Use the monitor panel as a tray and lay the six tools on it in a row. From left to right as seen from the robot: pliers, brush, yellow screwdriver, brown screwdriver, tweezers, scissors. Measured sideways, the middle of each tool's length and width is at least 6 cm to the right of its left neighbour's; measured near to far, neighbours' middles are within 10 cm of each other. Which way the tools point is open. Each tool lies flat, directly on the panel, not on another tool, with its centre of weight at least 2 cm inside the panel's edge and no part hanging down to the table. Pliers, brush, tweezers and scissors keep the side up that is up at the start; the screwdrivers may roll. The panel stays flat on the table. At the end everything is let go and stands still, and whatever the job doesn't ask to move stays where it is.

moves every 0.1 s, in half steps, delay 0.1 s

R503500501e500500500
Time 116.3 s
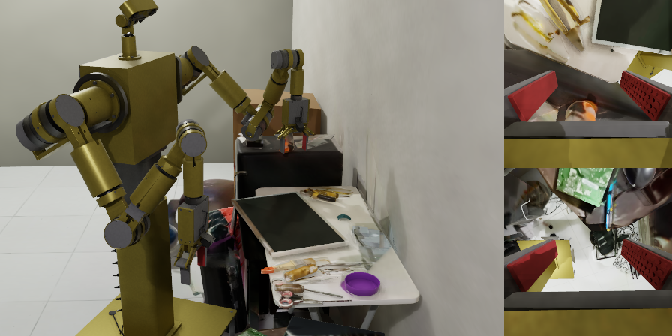C520 R464694579497600502466500406085e420663583 L539679779498600501410498456084e511650813

R503504501500506500500e499502503 L496504499
R508506504501514497500e499504504 L496504499
R515508507501518497500e500504506
R521510511503520497500e503502508
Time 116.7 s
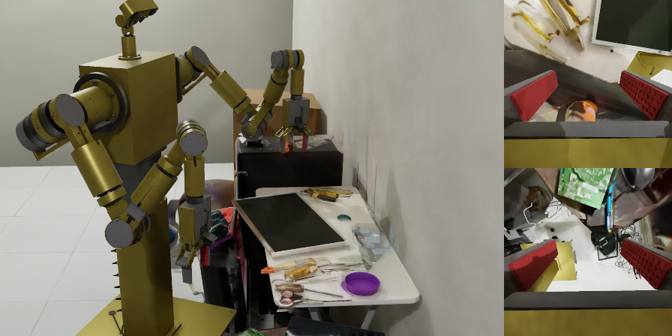C520 R467694580499600502459501409085e421663584 L539679779498600501410498456084e511650813

R526510514502526495500e502504510
R531510514502530495500e504504511
R535512519505532496500e505504513
R538514522506538494500e505504515
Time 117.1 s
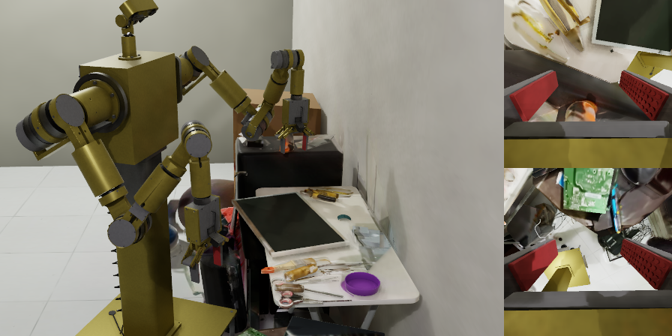C520 R474696584504600505440506421085e422664587 L539679779498600501410498456084e511650813

R542514523506540494500e504506516
R545514524507542495500e506504517
R547512525508544493500e507504519
R548512527510546492500e505506519
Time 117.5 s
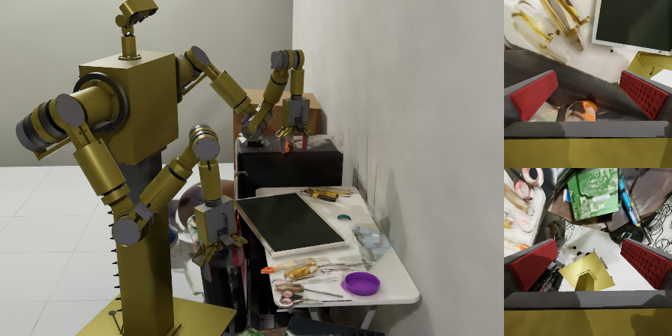C520 R485698590512599508418514445085e424664590 L539679779498600501410498457084e511650813

R550512527511548494500e506504521
R551510528511548494500e508504523
R551510530512548493500e506504521
R551510530515548495500e506504521
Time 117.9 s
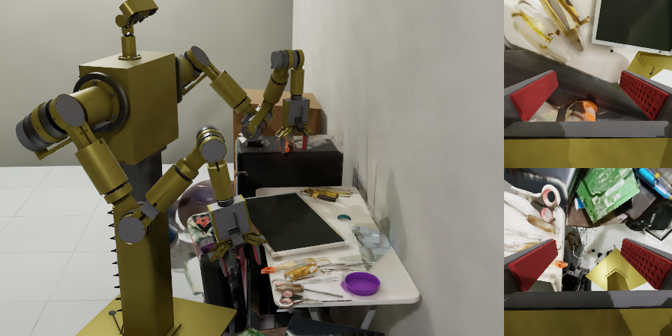C520 R498699597522597510405523481085e425665595 L539679779498600501410498457084e511650813

R551508528515548495500e508502523
R553506530515548495500e506502523
R551506530516546496500e506502521
R549506529518546496500e506502521
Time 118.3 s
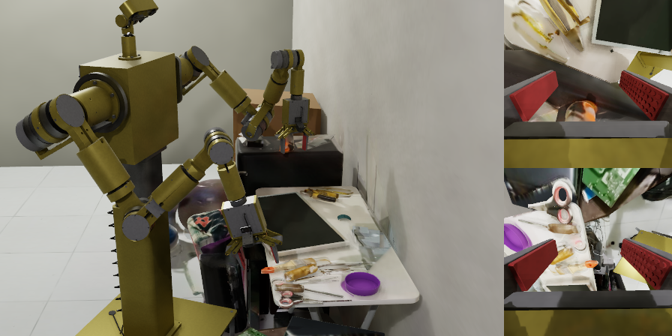C520 R510700604530595513406527520085e427665600 L539679779498600501410498457084e511650813

R546504528518544496500e504504522
R546502526518542496500e503502520
R544502527518540496500e503502520
R539502524518538496500e503502520
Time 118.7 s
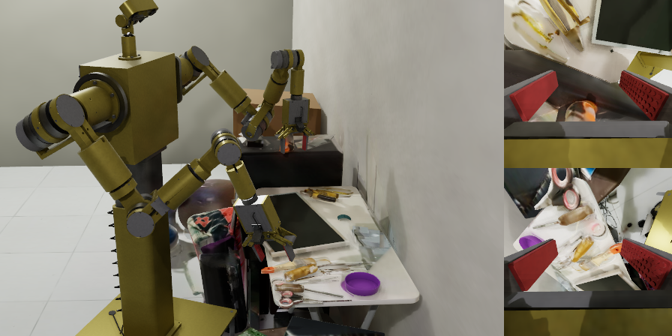C520 R521699611539591514419526553085e429665604 L539679779498600501410498457084e511650813

R536502523516536496500e502502518
R533502522516532498500e504500516
R530500519516528498500e503500514
R527500516514526497500e501502515
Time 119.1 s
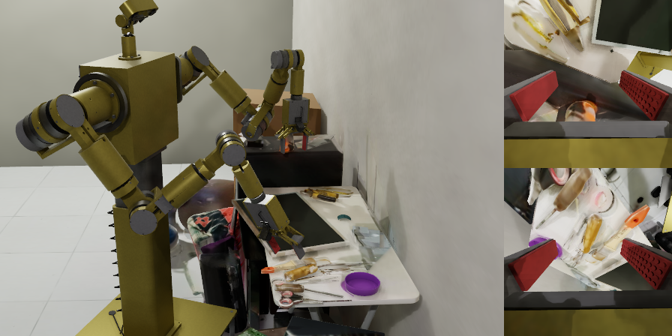C520 R529698617545588516436519574085e430665608 L539679779498600501410498457084e511650813

R522502513512524498500e500502513
R517502511510520498500e501502508
R513502508508514499500e500500506
R510504503506510500500e502500506
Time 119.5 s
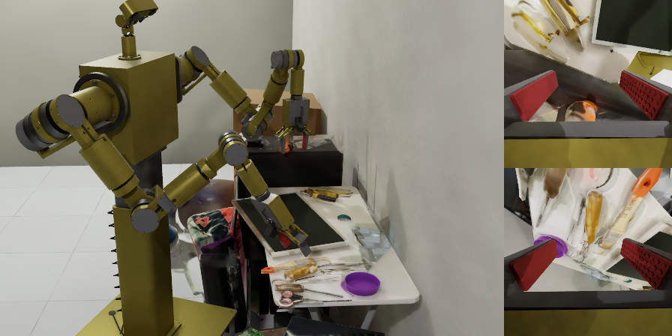C520 R534697620549586516448514584085e430665610 L539679779498600501410498457084e511650813

R504504501504506501500e499500503
R499506498e500500500
R498506494
R496504495
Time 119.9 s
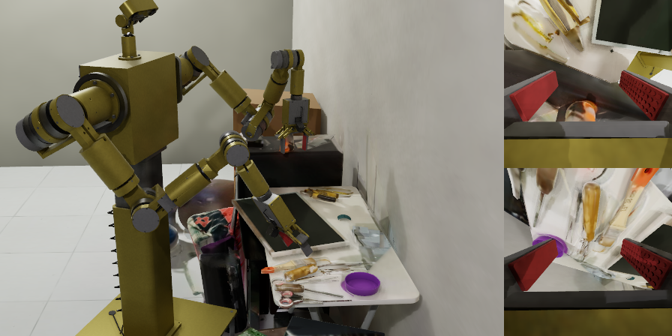C520 R535697620549585516450512586085e430665610 L539679779498600501410498457084e511650813

R496504495
R498506494
R499504496
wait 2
R502506499500502500463
R504512499500504500463
R504514499498502501472e494500466
R504512501498502501491e494498455
R502512493498502501506
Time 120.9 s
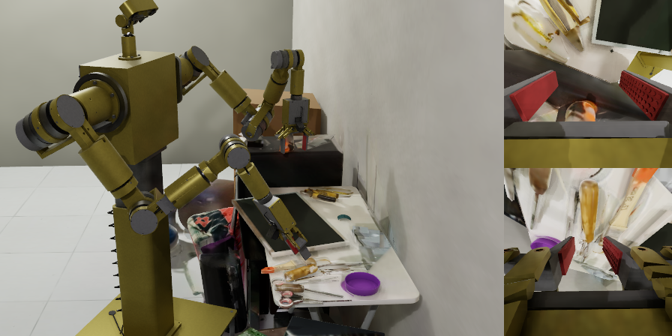C520 R536700620550586515452512587044e429666608 L539679779498600501410498457084e511650813

R503510497
R504510499
R502508499e495496470
R502508499500502500500e495496463
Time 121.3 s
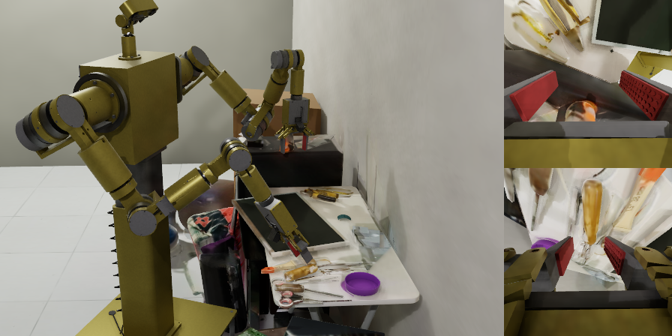C520 R537702621549586515453512587045e429665605 L539679779498600501410498457084e511650813

R501508496
R501506497
R502504499
R500504500e499496481
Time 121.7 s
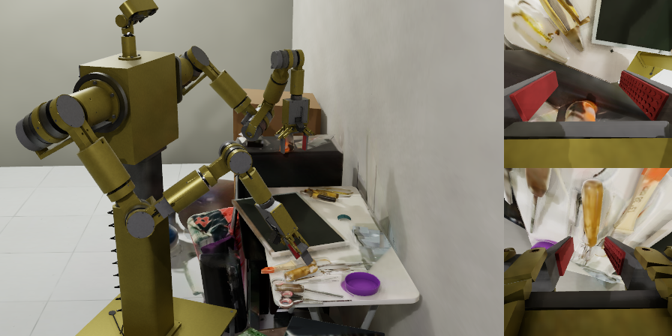C520 R537703620550586514453512588045e428665601 L539679779498600501410498457084e511650813

R500504500500502500500e498496477
R501506497
R502506499
R502504499
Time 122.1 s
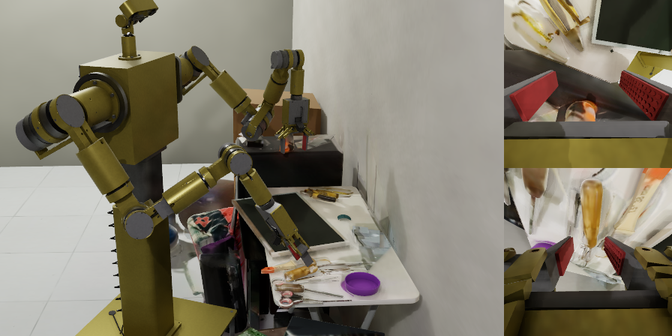C520 R537704620550585514454512588045e428665599 L539679779498600501410498457084e511650813

R502504499
R502506499
R502504499500502500500e499496485
R500504500e498496484
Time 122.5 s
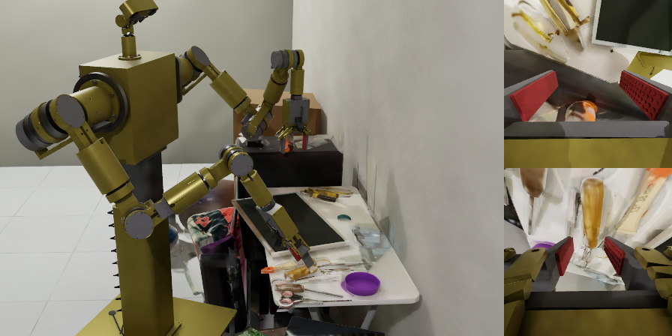C520 R538705620550585514455512588045e428665598 L539679779498600501410498457084e511650813

R499504498
hold
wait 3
R501506497
R501512496
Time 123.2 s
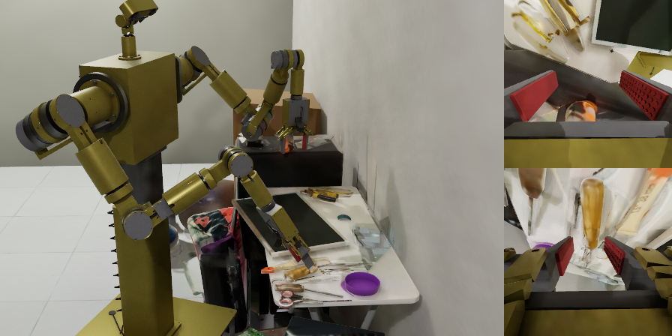C520 R538705620550585514455512588045e427665597 L539679779498600501410498457084e511650813

R499520496
R499526498
R500526500
R500520500
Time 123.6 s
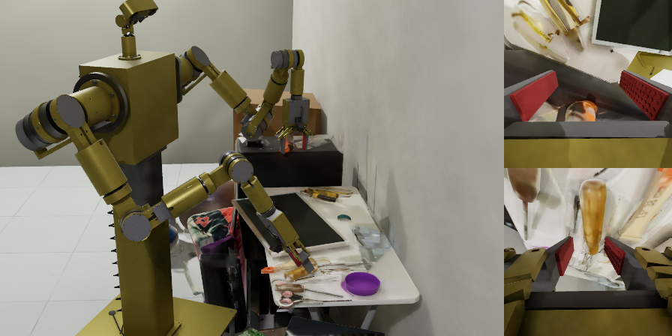C520 R538710620550585514455512589045e426666597 L539679779498600501410498457084e511650813

R498514501
R498510501
R500506500500500500460
R499502498500500500460
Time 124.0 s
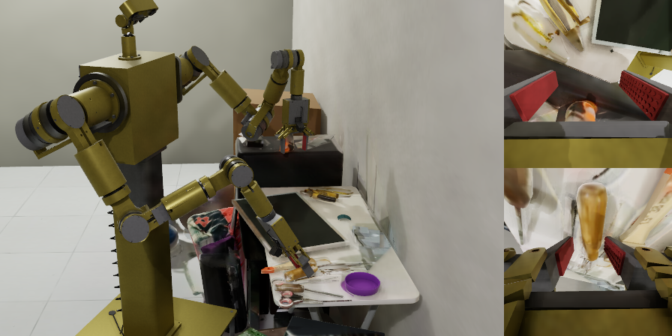C520 R538712620550585514455512589035e425666597 L539679779498600501410498457084e511650813

R499500498500500500466
R500500500500500500477
R500500500500500500478
R500500500500500500478
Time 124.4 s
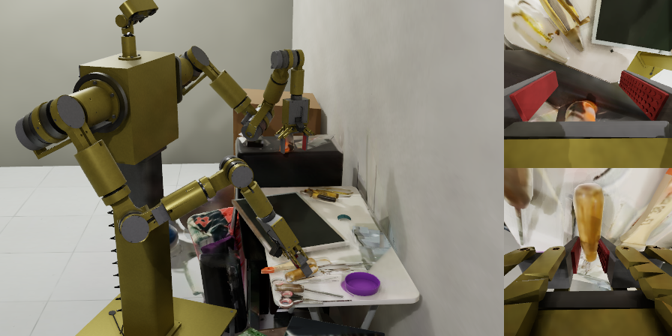C520 R538712620550585514455512589023e425666597 L539679779498600501410498457084e511650813

R500488500
R500476500
R500472500
R503472501
R503472501e510486488
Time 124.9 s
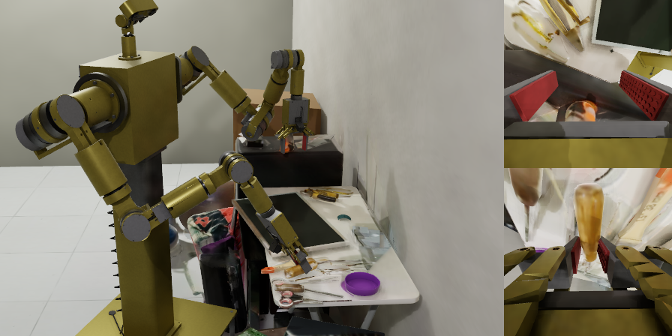C520 R538708619550586513455512588023e427665596 L539679779498600501410498457084e511650813

R500472500e510484486
R501484497
R502496499
hold
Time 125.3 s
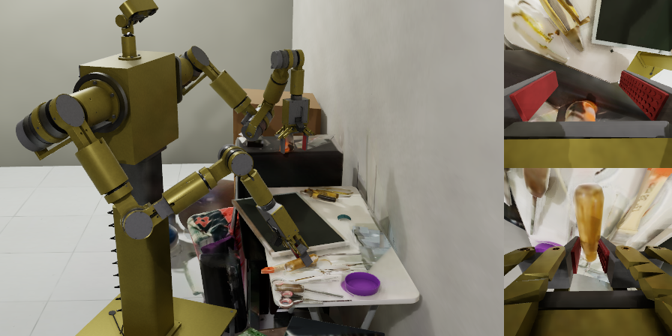C520 R538704620550585514455512589023e428663595 L539679779498600501410498457084e511650813

hold
R501498521500498500490e506498504
R501498574503492501490e517492517
R499498639503486501490e527488533
R492496688503480501490e536482546
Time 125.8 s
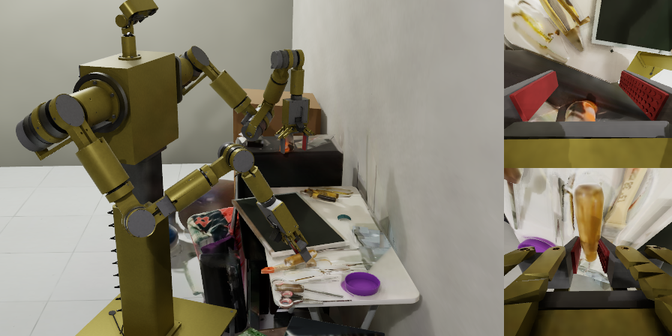C520 R538704635548586517451511586023e431661599 L539679779498600501410498457084e511650813

R476494715503476501490e541476555
R458492719503476501490e540474562
R446494703500476500490e535472562
R443494670497478499490e529474556
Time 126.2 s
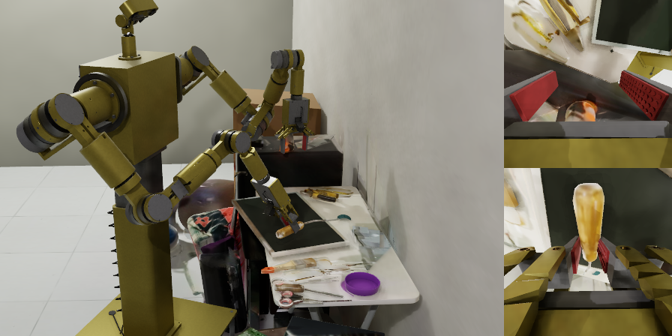C520 R530703681544586526437509577023e439657610 L539679779498600501410498457084e511650813

R450496625497484499490e521478546
R469498573497492499490e512486528
R488500526e506494511
R498498505
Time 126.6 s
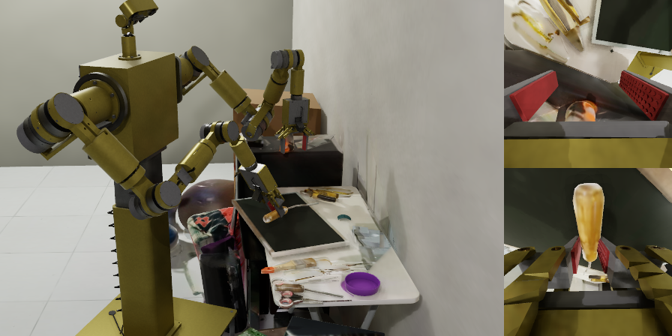C520 R522703699542586528431511571023e442653617 L539679779498600501410498457084e511650813

hold
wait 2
R504508501
R507516502500504500490
R504520501e479528525
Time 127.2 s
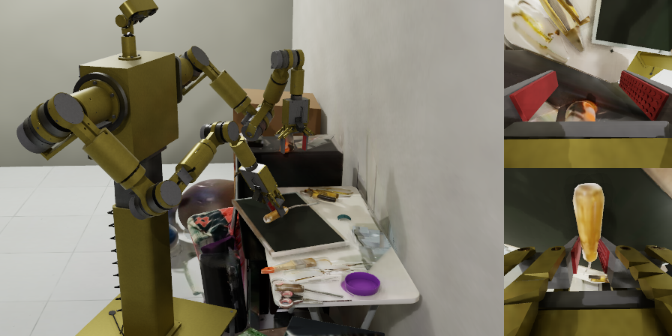C520 R523704699543586527432511573023e442654618 L539679779498600501410498457084e511650813

R501520502e474534527
R495516504
R498510501
R502504499500500500518
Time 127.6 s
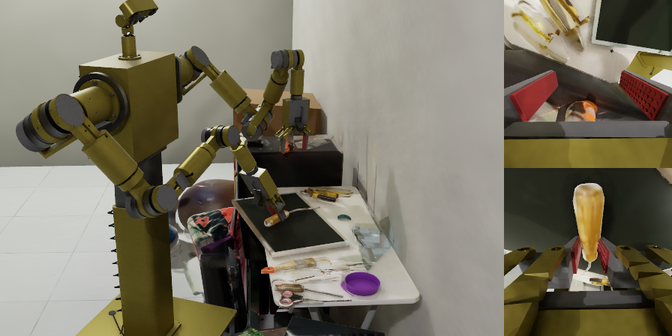C520 R523707699543586528432511573023e439658622 L539679779498600501410498457084e511650813

R500502500500500500518e492510507
R498500501500498500516e492510507
R499500503502500499506
hold
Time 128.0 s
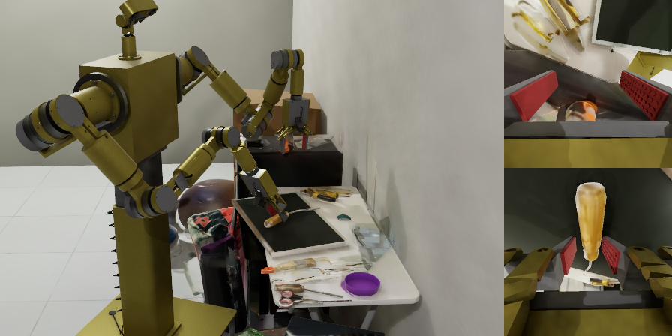C520 R524707699543586528432511573039e438659622 L539679779498600501410498457084e511650813

hold
hold
R500496500
R500492500
R500482500500500500518
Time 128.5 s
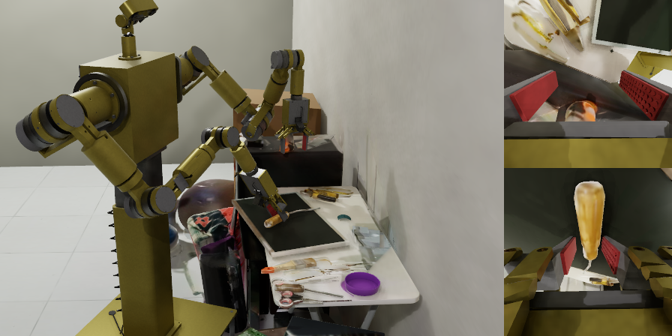C520 R523707699543586528432511573039e438659623 L539679779498600501410498457084e511650813

R500474500500500500518
R501472502500500500513e503496514
R501472502e503496514
R501470502
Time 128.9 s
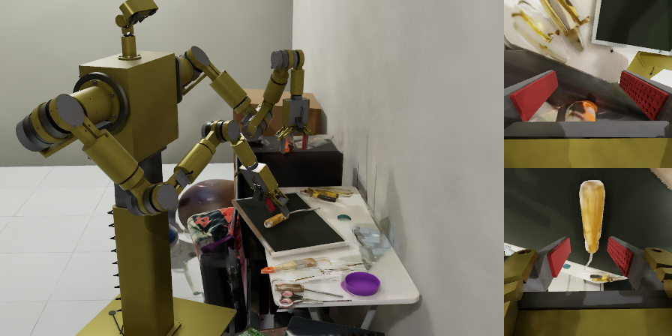C520 R523702699543586527432511573055e439657624 L539679779498600501410498457084e511650813

R502472499
R502474499
R501484502
R501496502
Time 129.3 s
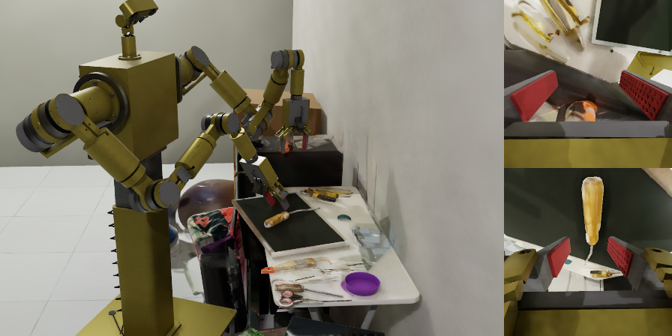C520 R523697699543586527432511573055e441656625 L539679779498600501410498457084e511650813

hold
hold
R502500493504502501500e492512495
R507502468516506498500e468540482
R514506427526516497500e436572466
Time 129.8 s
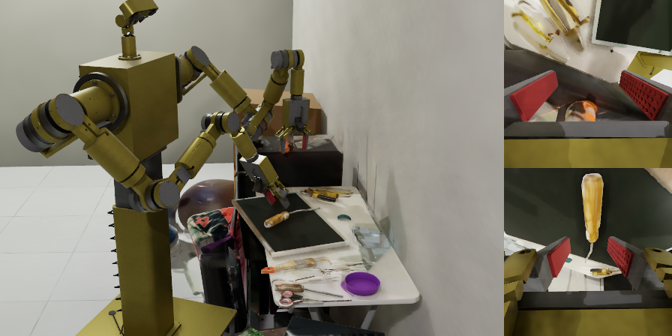C520 R524695697544584532433507574055e436660623 L539679779498600501410498457084e511650813

R517516370530528494500e407588459
R512524317526536489500e382594456
R495534274517540488500e370584458
R474536265506540487500e373566465
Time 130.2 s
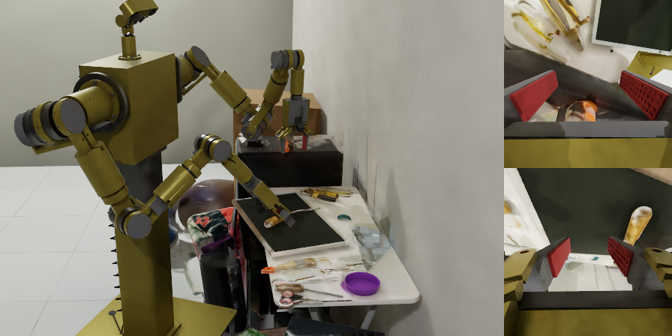C520 R527699659559573534454496589055e416676615 L539679779498600501410498457084e511650813

R462530297498536490500e393544475
R467518374496522495500e435524485
R485508452497508499500e477508496
R497504491
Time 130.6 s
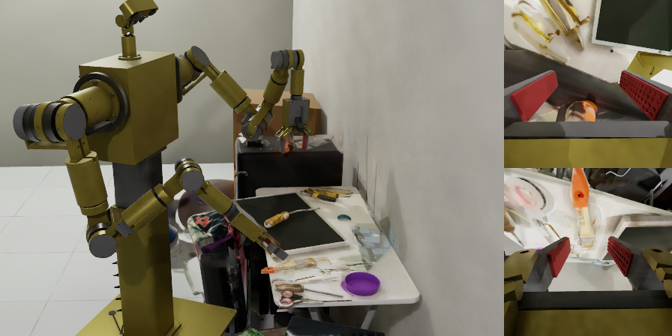C520 R522703630568570522470499595055e400684611 L539679779498600501410498457084e511650813

hold
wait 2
R507510502
R514520503
R514522503
